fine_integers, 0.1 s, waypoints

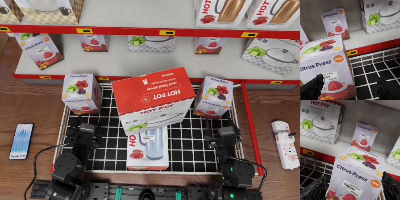R 250 -232 222, 99 14 4, 12 -94 31, 63. L 237 217 197, 99 -7 -10, -9 -97 -23, 62. Camera 21 4 864, 41 0 -91, 3 -100 1
24970,-23185,22203,20433,4732,21727,6285,23708,21731,19718,-22279,3368,-20276,6211

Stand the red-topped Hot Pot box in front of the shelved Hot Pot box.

24931,-22107,22126,19983,6482,21550,6242,23503,21933,21482,-21142,4271,-20072,6182
